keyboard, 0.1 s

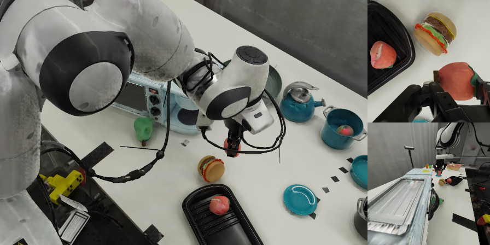R 137 850 591, -2 100 0, 19 0 98, 44. Camera 982, 0 78 63, 100 0 0

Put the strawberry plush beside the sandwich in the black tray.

> a7 s13 q1 x40
